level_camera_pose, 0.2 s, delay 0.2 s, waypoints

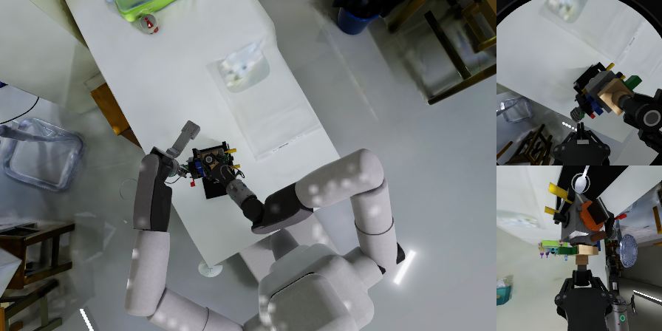R -133 1038 74, -60 51 62, -72 0 -70, 29. L -243 1102 49, 1 100 0, 86 0 -51, 0. Camera 1318, -1 100 5, 100 1 0
R467759269440551562428500430029 L439775262501600500586500449000

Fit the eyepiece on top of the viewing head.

R467763268440551562428501430000 L439775262501600501586499448000
